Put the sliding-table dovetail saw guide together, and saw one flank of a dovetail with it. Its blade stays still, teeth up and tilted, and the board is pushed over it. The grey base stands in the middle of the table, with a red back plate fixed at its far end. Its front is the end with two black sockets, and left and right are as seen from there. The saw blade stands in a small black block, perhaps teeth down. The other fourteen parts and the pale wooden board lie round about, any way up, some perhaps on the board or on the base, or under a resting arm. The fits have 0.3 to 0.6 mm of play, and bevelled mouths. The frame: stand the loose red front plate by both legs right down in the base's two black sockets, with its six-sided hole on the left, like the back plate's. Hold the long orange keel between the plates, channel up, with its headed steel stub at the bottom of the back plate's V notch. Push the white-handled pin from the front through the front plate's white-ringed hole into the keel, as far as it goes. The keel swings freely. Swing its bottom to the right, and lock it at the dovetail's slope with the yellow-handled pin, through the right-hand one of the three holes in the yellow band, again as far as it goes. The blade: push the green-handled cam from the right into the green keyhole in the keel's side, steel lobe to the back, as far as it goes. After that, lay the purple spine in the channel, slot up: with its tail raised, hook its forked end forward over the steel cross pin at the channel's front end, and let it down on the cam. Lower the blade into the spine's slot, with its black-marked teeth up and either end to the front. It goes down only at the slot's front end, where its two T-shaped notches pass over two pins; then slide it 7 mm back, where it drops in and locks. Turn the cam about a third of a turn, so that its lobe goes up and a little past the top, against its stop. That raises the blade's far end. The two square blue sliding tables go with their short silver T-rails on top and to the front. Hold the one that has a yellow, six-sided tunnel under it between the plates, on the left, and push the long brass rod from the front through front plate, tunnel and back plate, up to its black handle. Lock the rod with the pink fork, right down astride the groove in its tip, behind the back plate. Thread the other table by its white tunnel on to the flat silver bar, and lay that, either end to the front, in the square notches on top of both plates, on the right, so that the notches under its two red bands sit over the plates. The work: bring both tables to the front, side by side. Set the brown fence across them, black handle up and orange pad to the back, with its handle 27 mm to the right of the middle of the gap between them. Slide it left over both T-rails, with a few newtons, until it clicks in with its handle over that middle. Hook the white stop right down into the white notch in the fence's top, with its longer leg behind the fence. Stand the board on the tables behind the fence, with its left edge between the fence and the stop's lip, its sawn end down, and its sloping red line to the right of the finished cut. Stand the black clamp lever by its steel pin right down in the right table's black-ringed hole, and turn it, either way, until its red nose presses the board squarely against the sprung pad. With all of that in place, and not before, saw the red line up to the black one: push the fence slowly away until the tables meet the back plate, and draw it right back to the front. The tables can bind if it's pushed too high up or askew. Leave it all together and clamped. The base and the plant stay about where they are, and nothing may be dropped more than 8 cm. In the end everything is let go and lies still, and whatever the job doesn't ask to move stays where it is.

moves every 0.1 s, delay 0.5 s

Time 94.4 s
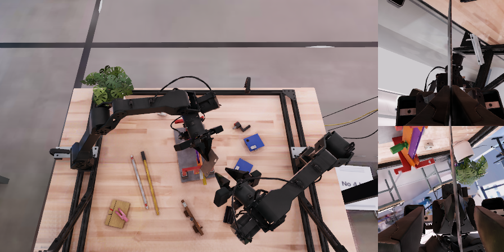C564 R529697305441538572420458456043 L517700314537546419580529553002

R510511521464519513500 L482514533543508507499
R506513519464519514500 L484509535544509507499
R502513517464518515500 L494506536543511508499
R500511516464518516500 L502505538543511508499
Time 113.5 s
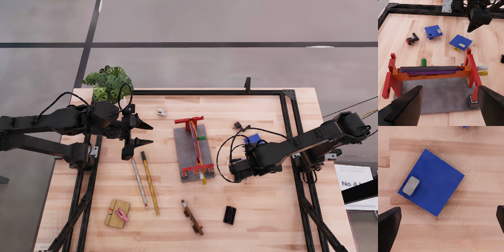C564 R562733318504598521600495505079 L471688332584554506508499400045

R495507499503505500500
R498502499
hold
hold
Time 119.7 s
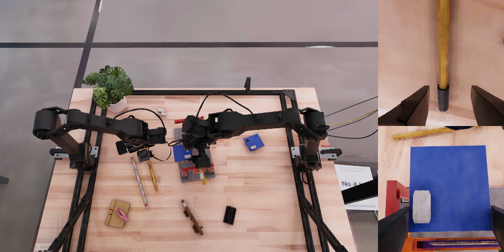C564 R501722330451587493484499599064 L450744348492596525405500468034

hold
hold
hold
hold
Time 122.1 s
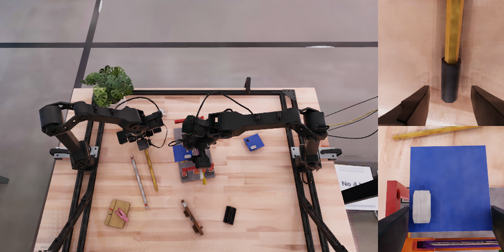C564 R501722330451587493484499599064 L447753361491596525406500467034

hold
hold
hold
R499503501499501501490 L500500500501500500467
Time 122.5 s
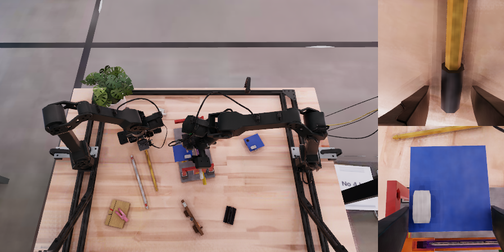C564 R501722330451587493484499599064 L447756362491596525406500467034

R499505501 L500500500501500500467
R500512500 L500500500500500500479
R500515500 L500500500500500500486
R500514500 L500496500500500500486
R500509500 L500492500500500500486
R500504500 L500483500
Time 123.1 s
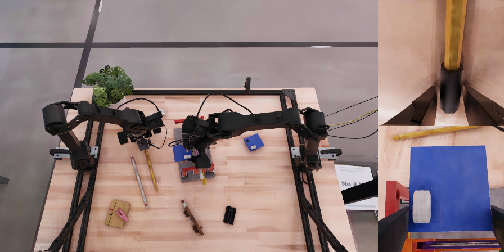C564 R500723330451587493484499599064 L447756362491596526406500467018

L500476500
L504469499501500498490
L507465498501500497490
L511451496502500493490
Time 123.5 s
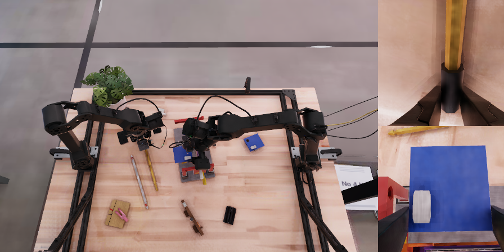C564 R500727330450587493484500599064 L447756362492596526406500467015

L513439494503500490490
L509434490504499489490
L504433487503497488490
L502434482502493484490
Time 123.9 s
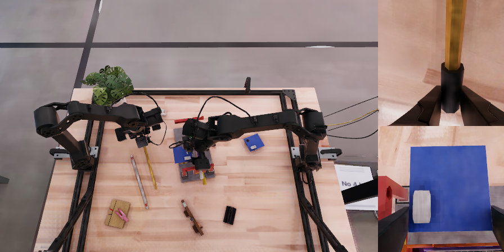C564 R500728330450587492484500599064 L447745362493596526405502467015

L502435479501489481490
L510444474497480476490
L519451471494472471490
L527464468489468469490
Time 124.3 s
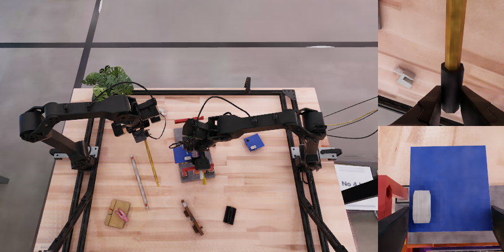C564 R500728330451587492484500599064 L452721359505595530407515467015

L530472467485468470490
L532479465481469471490
L532482464478470472490
L531486461475472474490
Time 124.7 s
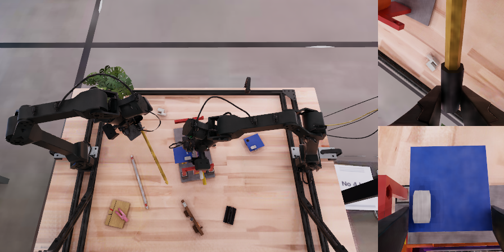C564 R500728330451587492484500599064 L456697350526591533424540449015

L531488458473473475490
L529491454470474477490
L526492452468475478490
L523493449465476480490
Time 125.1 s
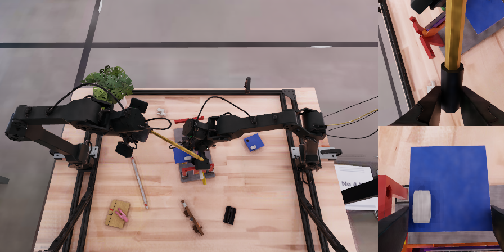C564 R500728330451587492484500599064 L468687336547582532474547416015

L522493447464477481490
L520496444462478483490
L518497442461480485490
L515500439459482488490
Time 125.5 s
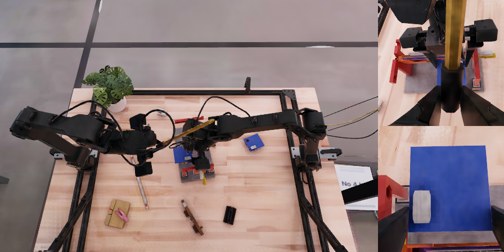C564 R500728330451587492484500599064 L480683318563574524521513403015

L513503437458483489490
L512510435460484492490
L513515436461486494490
L514525441467489496490
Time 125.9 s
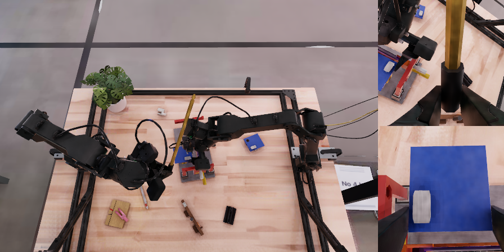C564 R500728330451587492484500599064 L489681297576564512547458422015

L516533445472491497490
L520545456482495499490
L523551465488497499490
L524558476494498499490
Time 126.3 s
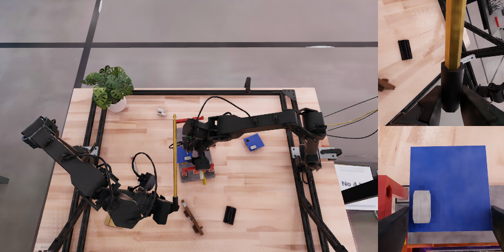C564 R500728330451587492484500599064 L494684271583555497552420470015

L522561482
L519557489
L515550493
L509535497
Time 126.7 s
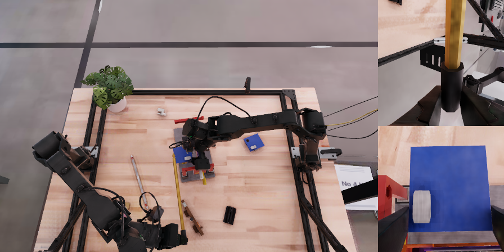C564 R500728330451587492484500599064 L501699251586550489550414504015

L505522498
L503509499
L501503500
hold
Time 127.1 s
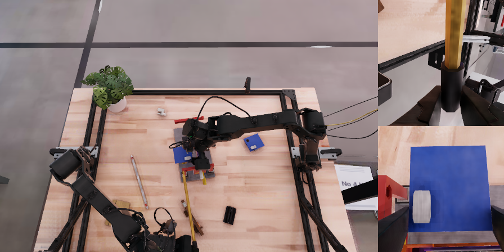C564 R500728330451587492484500599064 L509723245587549489550414508015

hold
hold
hold
hold
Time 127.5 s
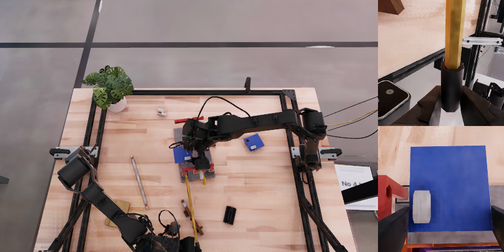C564 R500728330451587492484500599064 L511731244587549489550414508015

hold
R501500498 L499499503
R501501496 L498498506500501500490
R502501497 L498499508
L499501509
L499501509
L499500510
L498500510
L498501509
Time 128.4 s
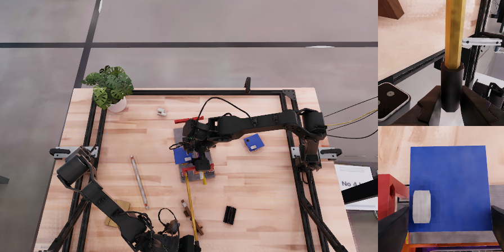C564 R501728329451587492484500599064 L510731246586549488550414508015

L499500509
L499501510
L499500509
L498501510
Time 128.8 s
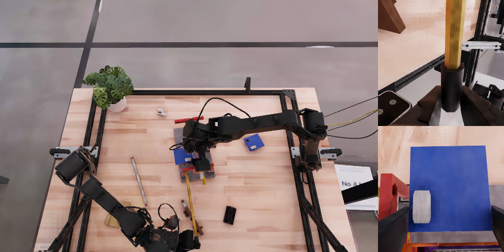C564 R501728329451587492484500599064 L510731249586549488550414508015

L498500509
L498501509
L499501510
L499502511
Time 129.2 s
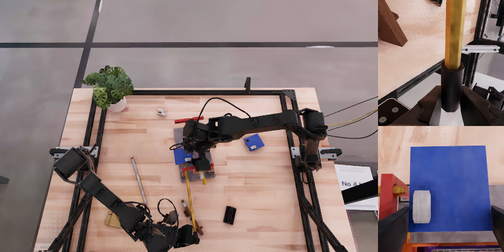C564 R501728329451587492484500599064 L509731253586549488550414508015

L499501511
L499502511
L500502513
R500501498 L500503514
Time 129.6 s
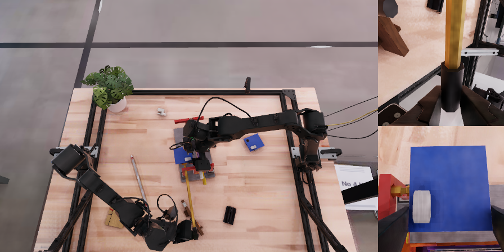C564 R501728329450587493485500599064 L508730256586549487550414508015

L499502511
L498502510
L499502507
L500501503
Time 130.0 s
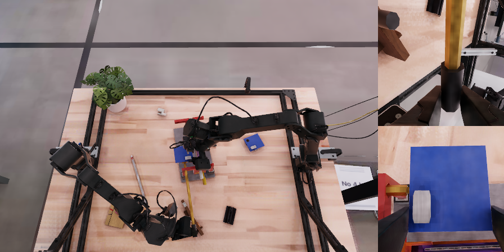C564 R501728330450587493485499599064 L508730259586548486550414508015

L500502502
L500501502
L500502502
L501501502
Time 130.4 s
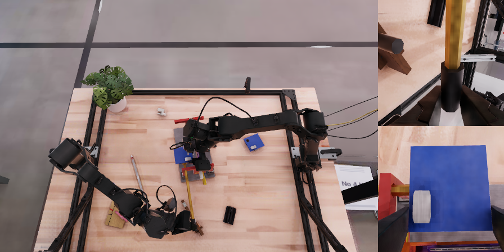C564 R501728329450587493485500599064 L507730263586548487550414508015

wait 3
R500501499500500500514
R500501499500500500505
L499500508
L497500516
L496501522
L496501523
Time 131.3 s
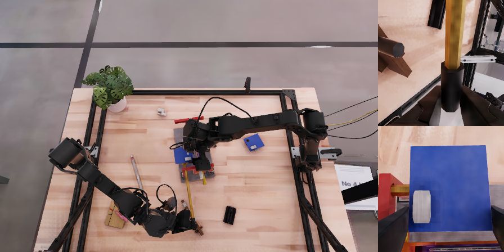C564 R501728329450587493485500599064 L507730264586549487550414508015

L496500524
L495500523
L495500523
L495502524
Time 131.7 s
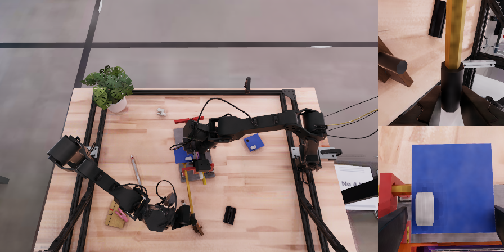C564 R501729329451587492484500599069 L507731269586549488550414508015

L496500524
L496501524
L495501523
L495501523
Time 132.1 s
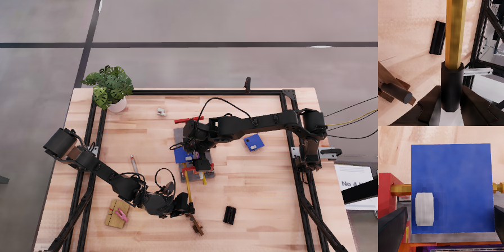C564 R501728329451587493485500599069 L505730278586549488550414508015

L496501522501500500490
L496501521
L497501512
L499500504
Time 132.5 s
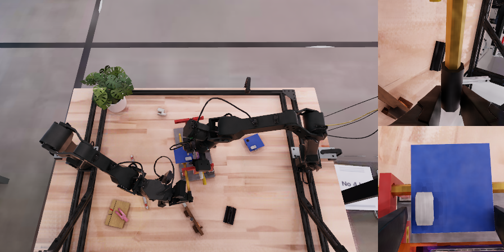C564 R501728329451587493485500599069 L504730288587549488550414509015

hold
hold
hold
L499501501
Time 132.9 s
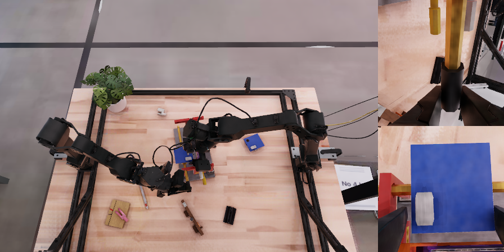C564 R501728329451587493485500599069 L502730297587548488549414509015

L498500502500501500490
L498501503500502500490
L498501503
L499501503
L499501504
L499500504
L499501504
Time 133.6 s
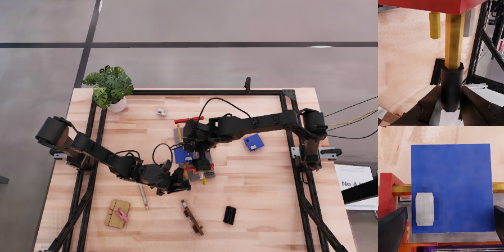C564 R501728329451587492484500599069 L502730298587548488549413508015

L499501503
L499500503
L499501504
L499501504
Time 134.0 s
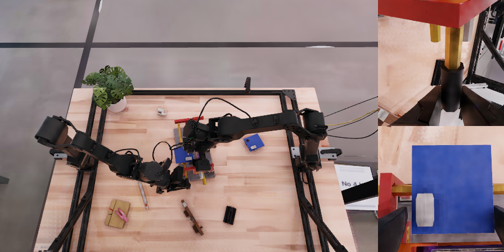C564 R501728329451587492484500599069 L502730299587548487549413508015

L499500504
L499501503
L499501504
L499501505
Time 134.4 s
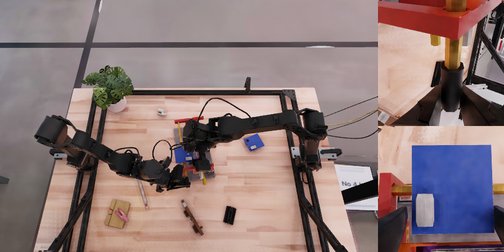C564 R501728329451587492485500599069 L501730300587548487549413508015

L499500506
L499501506
L499501503
L499500503
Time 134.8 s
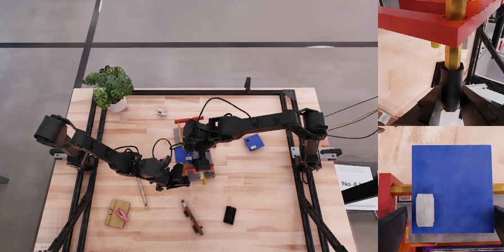C564 R501728329450587493485500599069 L501730301586548486550413508015

L499501504
L499501504
L499500505
L499501503
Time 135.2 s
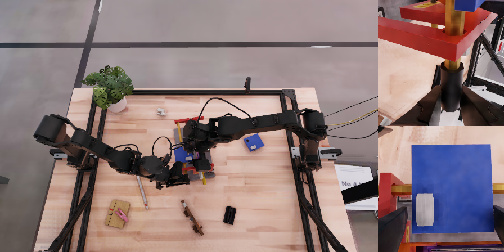C564 R501728329451587493485500599069 L501730303587548486549413508015

L499501504
L499501504
L499501505
L499500503
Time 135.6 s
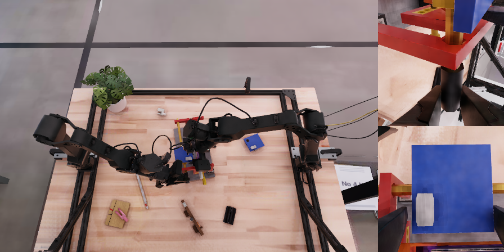C564 R501728329450587493485500599069 L501730304587548487549413508015

L499500502
hold
hold
hold
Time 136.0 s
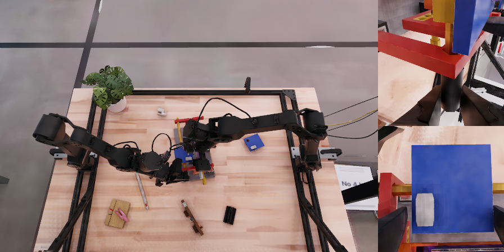C564 R501728329450587493485500599069 L500730306587548487549413508015

hold
R502498500 L500501500500500501514
R503495500 L500500500500500501512
R506489501 L500501500500500500510
R509485501 L501498499
R512480502500501502500 L498497500
R513477502500501504500 L495496501
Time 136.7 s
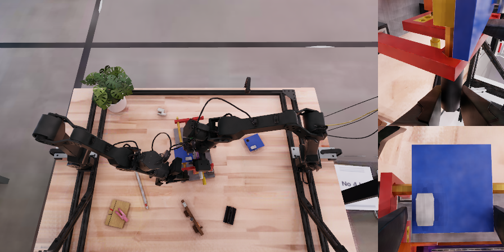C564 R501728329450587492485500599069 L500730306586548486550414508016

R521468503501503508500 L489493501
R529460504501506511500 L485490502
R536456504500507513500 L484497494505505503513
R541456504500508514500 L486504487510510506513
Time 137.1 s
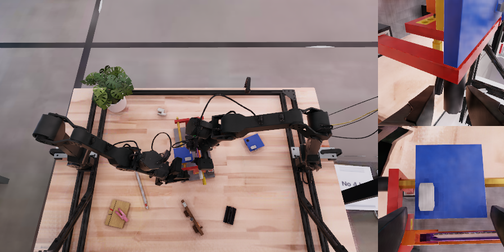C564 R504723329450586492485500599069 L500731307586549487550414508026

R546460504500508516500 L484515474518519510508
R548463504499509517500 L482522465524526513500
R546472504499508516500 L477524462527530514500
R543478504498508515500 L473523465526531514500
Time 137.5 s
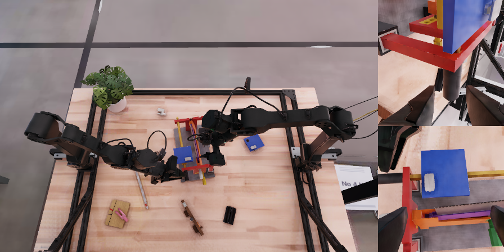C564 R513709330440580496490498599069 L495728307586550486551414507028

R530487502499505511500 L469519469524533513500
R519492501499503507500 L467518471523534513500
R508497501500501503500 L464515475522535512500
R503499501 L462512478521536512500
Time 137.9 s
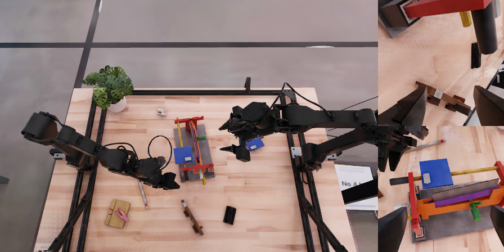C564 R531693332423564503502498600069 L488735297571567479560426469039

L461508482520536512500
L460506484519537512500
L458503488517537513500
L458501491516538513500
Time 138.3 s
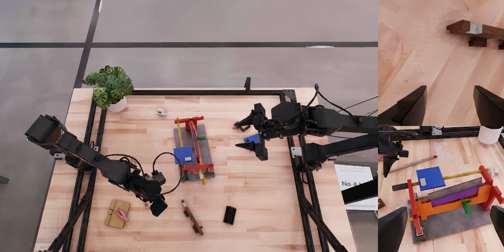C564 R542688333416553507509500600069 L475743285546586478546455423039

L458497494514538513500
L457494496514538514500
L463491499512534513500
L467490500510531513500
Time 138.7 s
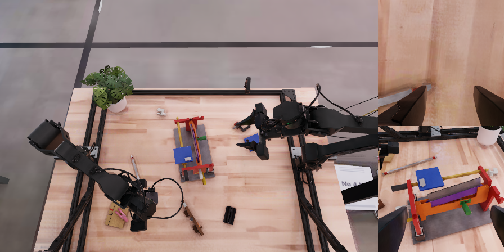C564 R542688333415553508509500600069 L459746278519597487505485401039

L478493501506521509500
L486495501503513506500
L495498499501505502500
L499499498
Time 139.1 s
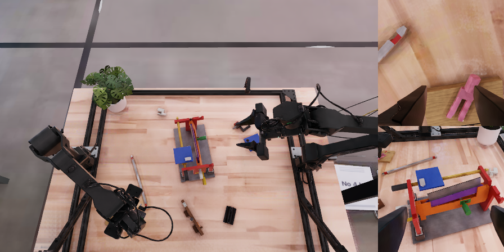C564 R542688333415553508509500600069 L442744276496600503456501410039

hold
hold
hold
L501507498
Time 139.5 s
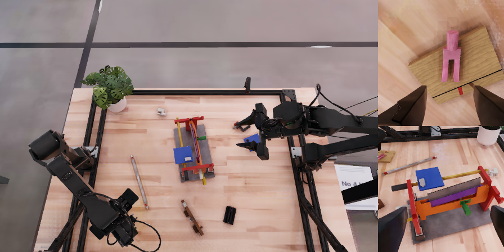C564 R542688333415553508509500600069 L434742277486598513434501425039

L500514499499499500500
L499521501500498500500
L498523501
L497521501
L497517502
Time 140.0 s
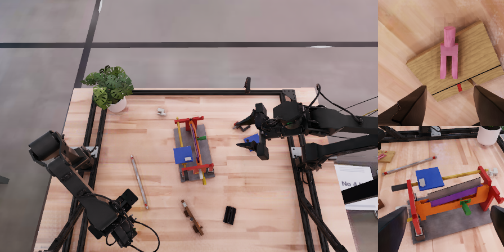C564 R542688333415553508509500600069 L434742277486598514433501426039

L498511501
L499508501
L500504500
L500502500
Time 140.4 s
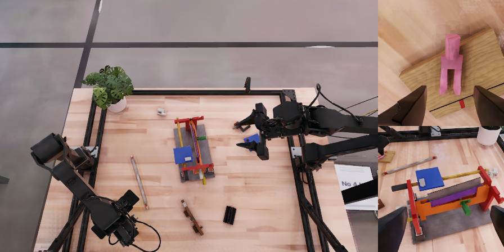C564 R542688333415553508509500600069 L433750277486598513434501425039

hold
hold
hold
R493496494501497501460 L499500500
